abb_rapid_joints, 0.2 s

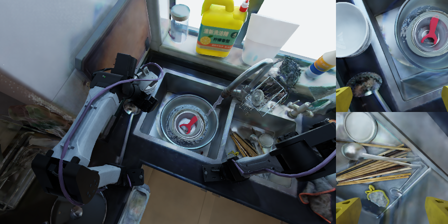R joints -72 100 58 -47 5 0, 76 -515 216, -8 -6 -100, -95 -30 9, 65. L joints -17 84 74 -59 12 26, 306 102 373, 28 -30 -91, -71 -70 1, 94. Camera -6 16 969, 37 -1 -93, -6 -100 -1
T_ROB_R: MoveAbsJ [-72.2,99.6,58.4,-47.1,5.2,0.0], vmax, fine, tool0;
T_ROB_R: g_MoveTo 64.9;
T_ROB_L: MoveAbsJ [-17.2,84.0,74.5,-59.0,11.6,26.0], vmax, fine, tool0;
T_ROB_L: g_MoveTo 94.0;

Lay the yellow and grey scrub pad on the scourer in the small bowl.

T_ROB_R: MoveAbsJ [-69.5,95.4,51.6,-41.1,6.6,-2.3], vmax, fine, tool0;
T_ROB_R: g_MoveTo 65.9;
T_ROB_L: g_MoveTo 94.1;
